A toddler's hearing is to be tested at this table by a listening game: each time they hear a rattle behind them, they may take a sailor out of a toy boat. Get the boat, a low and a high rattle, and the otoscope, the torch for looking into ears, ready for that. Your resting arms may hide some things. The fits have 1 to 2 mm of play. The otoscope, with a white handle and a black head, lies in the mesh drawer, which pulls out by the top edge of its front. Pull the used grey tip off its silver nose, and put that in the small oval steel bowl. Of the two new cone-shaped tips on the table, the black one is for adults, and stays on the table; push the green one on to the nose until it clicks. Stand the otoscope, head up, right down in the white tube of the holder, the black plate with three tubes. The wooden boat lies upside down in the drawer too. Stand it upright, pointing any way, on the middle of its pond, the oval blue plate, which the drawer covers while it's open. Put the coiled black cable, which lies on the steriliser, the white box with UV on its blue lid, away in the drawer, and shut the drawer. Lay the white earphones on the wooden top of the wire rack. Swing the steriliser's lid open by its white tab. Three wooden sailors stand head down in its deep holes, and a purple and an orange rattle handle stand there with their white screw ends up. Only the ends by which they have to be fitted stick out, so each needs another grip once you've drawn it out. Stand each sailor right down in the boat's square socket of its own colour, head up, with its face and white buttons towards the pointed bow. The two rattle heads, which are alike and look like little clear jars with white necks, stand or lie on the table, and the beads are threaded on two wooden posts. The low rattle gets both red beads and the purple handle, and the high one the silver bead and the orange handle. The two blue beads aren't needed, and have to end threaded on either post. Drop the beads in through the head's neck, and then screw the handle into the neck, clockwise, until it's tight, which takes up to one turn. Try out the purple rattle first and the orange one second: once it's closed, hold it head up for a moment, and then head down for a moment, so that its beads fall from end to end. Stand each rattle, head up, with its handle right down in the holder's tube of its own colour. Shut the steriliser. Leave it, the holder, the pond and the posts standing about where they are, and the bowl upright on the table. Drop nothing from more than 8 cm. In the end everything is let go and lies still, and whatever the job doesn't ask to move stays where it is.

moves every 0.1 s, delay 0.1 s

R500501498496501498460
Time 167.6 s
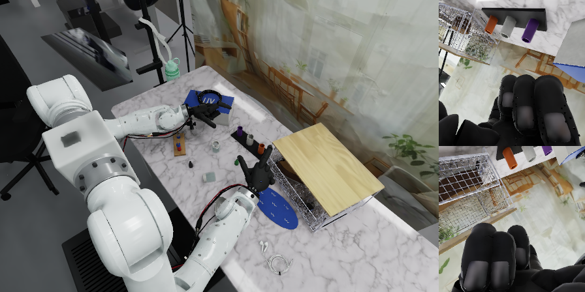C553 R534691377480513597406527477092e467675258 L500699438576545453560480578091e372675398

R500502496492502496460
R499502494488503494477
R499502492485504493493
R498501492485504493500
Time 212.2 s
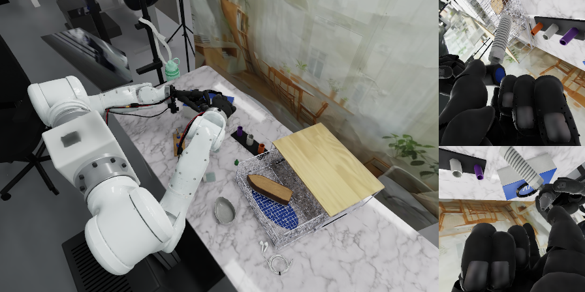C553 R491662421447548570421503438032e455678307 L481675433560520422579500561027e355658412

R494502505503500506500
R494502505502500505500e507502495
R497502503e510502494
R499501501
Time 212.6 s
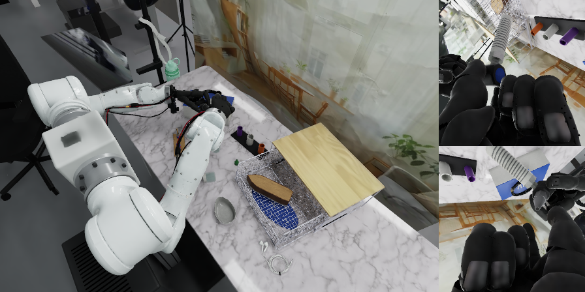C553 R490662423444543571421500439032e456678306 L481675433560520422579500561027e355658412

hold
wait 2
R493506505499501500500
R489511509498502499500
R489509507
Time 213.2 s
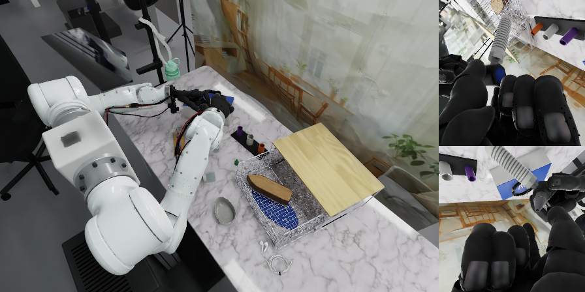C553 R489663424446544572420500440032e457678306 L481675433560520422579500561027e355658412

R491508506e507501497
R494509507e510501496
R494509506
R496505504
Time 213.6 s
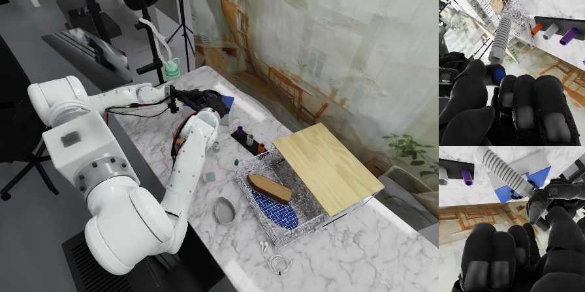C553 R485667427446544572420500440032e458678306 L481675433560520422579500561027e355658412

R497504503
R497504504
R496505505e508500499
R496505504e509500498
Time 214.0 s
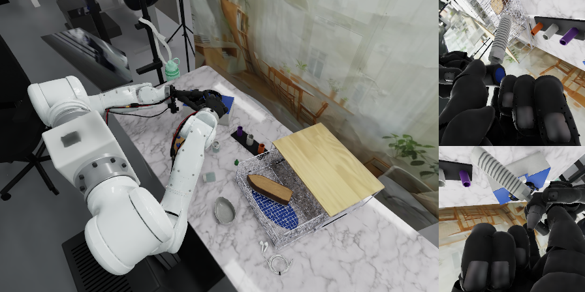C553 R484668429446544572420499440032e458678306 L481675433560520422579500561027e355658412

R496505504
R497503503
R499501501
hold
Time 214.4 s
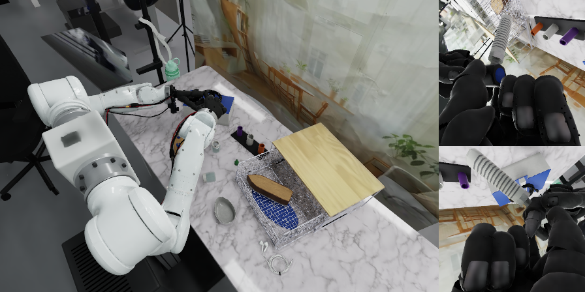C553 R483670429446545571420500440032e460678305 L481675433560520422579500561027e355658412

hold
R500499500500501500466
R500499500500501500466
R499500500499500500488
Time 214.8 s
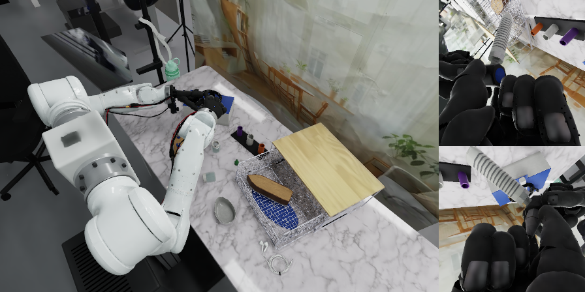C553 R483670430446544572420500440017e460678305 L481675433560520422579500561027e355658412

R499501500499500500488
R500500500500500500488
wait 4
R502497496
R505493493
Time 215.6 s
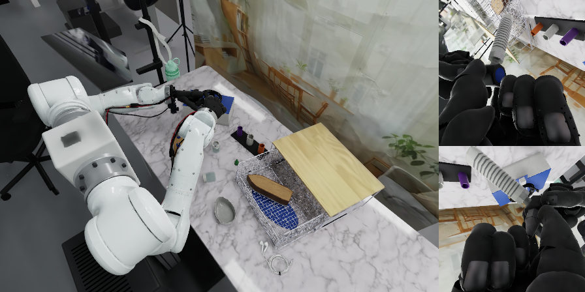C553 R483669429446545572420499440016e460678305 L481675433560520422579500561027e355658412

R506491491
R506491491
R507494488500499499490
R507497485499498498490
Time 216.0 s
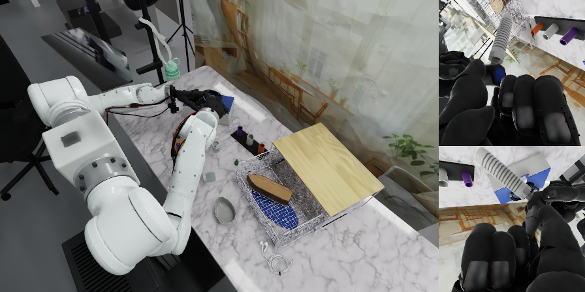C553 R485666426446545571420499440016e461679304 L481675433560520422579500561027e355658412

R507508477497496495490e514503479
R506515471496493493490e516504471
R506516475496494494490
R506515475496495494490
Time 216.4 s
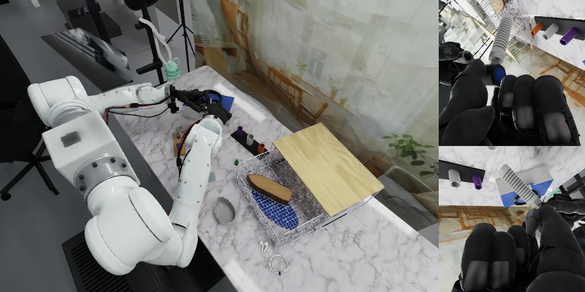C553 R488670416444552565425503433016e467680294 L481675433560520422579500561027e355658412

R505517471495493493490
R507520468495492492490
R506512480497496495490
R505512480497496495490
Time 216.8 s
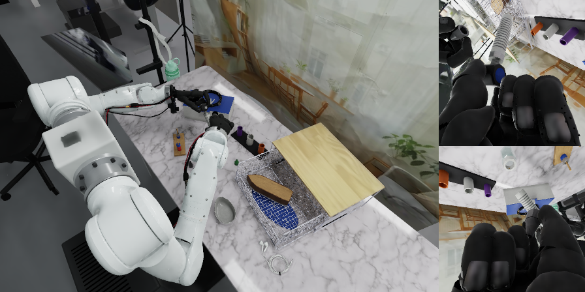C553 R490677405444561556432506427016e471680284 L481675433560520422579500561027e355658412

R504515474496493493490
R507520468495493493490
R504512481497496496490
R504512480497496495490
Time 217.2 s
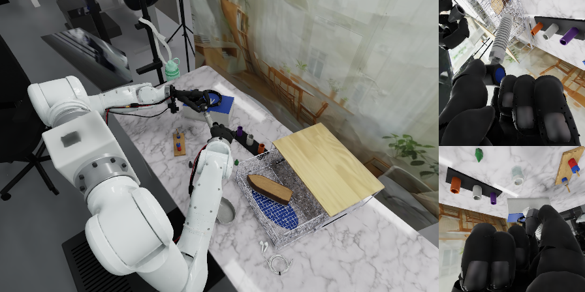C553 R492683396445568548439507421016e474678274 L481675433560520422579500561027e355658412

R504515474496494493490
R507520468495493493490
R504512481497495496490
R505512480497496495490
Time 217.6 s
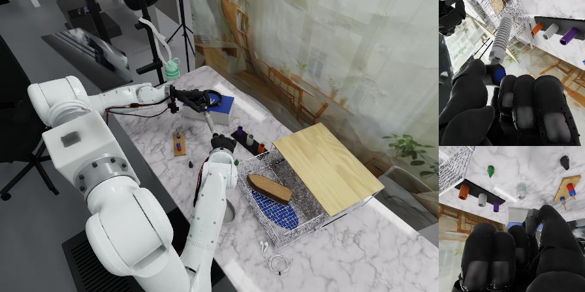C553 R494689386447575540447508415016e476675264 L481675433560520422579500561027e355658412

R504515474496494493490
R506520468494493492490
R504512480497495495490
R505512480497496495490
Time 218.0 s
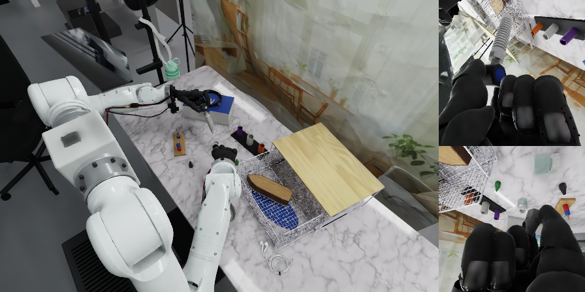C553 R495694377451581532456508411016e479671256 L481675433560520422579500561027e355658412

R505516474496494494490
R506520468494493493490
R504513480496496495490
R504512480497495495490
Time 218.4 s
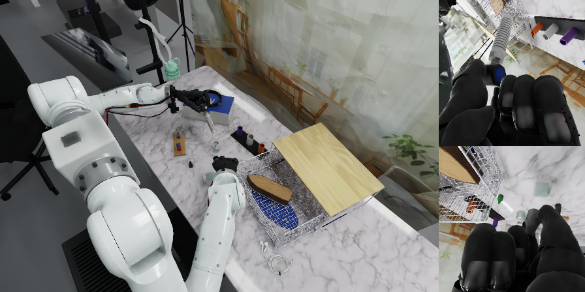C553 R497701367456587523464507407016e481665248 L481675433560520422579500561027e355658412

R504515474496493493490
R506520467494493492490
R503513479497495496490
R503513480497495496490
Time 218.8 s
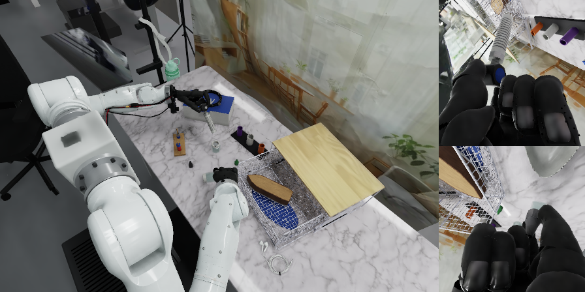C553 R499706358462591516473506404016e482659241 L481675433560520422579500561027e355658412

R505515476496495494490
R505516475495495494490
R503513480496495496490
R502508487498497498490
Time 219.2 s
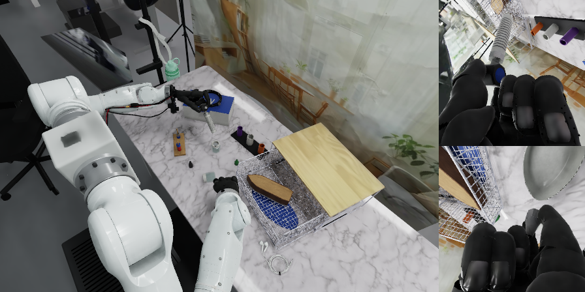C553 R500711349468594509481503402016e484654236 L481675433560520422579500561027e355658412

R503507489498498498490
R503506489498498497490
R502506490498498497490
R501505492
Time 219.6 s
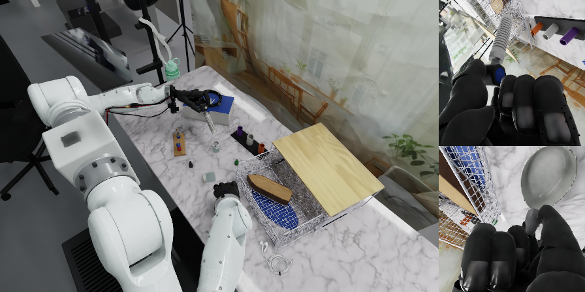C553 R501714345471596506484501401016e484651234 L481675433560520422579500561027e355658412

R502504493499499499490
R502505492498498498490
R502505493498498498490
R501504494
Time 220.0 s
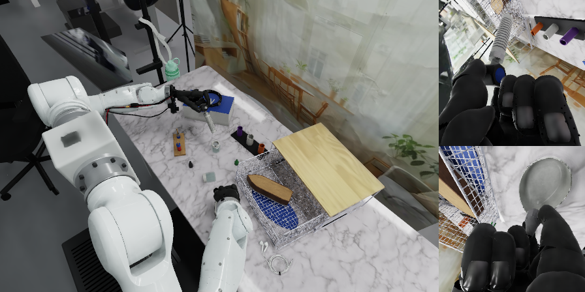C553 R502715343473596504487500401016e485650233 L481675433560520422579500561027e355658412

R501503496
R501502497
R501501499
hold
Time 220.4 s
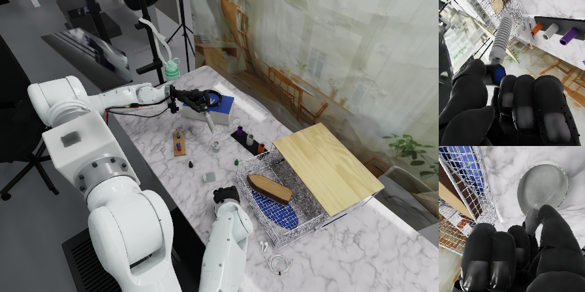C553 R502716342473596503487500401016e485650233 L481675433560520422579500561027e355658412

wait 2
R501510501500500499490
R500518502
R498519502
R499513502
R500510502
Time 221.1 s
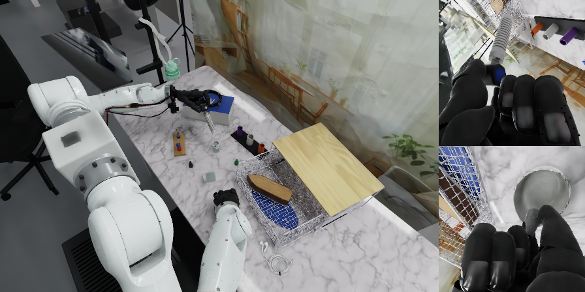C553 R502723342474597503487500401016e484652234 L481675433560520422579500561027e355658412

R500509502
R500508501
R500507501
R500507501
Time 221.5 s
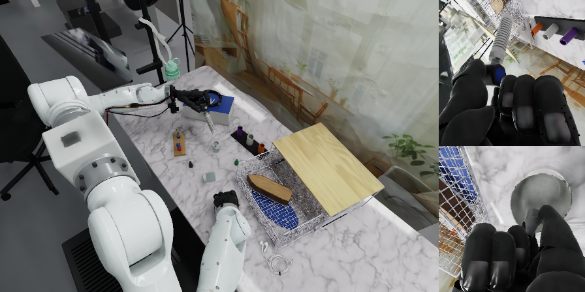C553 R502726342474597503487500401016e483653235 L481675433560520422579500561027e355658412

R500507501
R500507501
R500504501
hold
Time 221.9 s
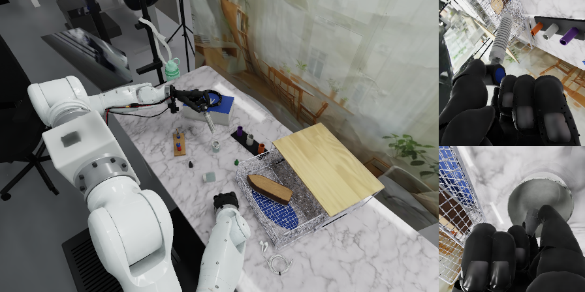C553 R502729342474597503487500401016e483654236 L481675433560520422579500561027e355658412

hold
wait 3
R500499500500500499516
R500499500500500499516
R499500500500499500512
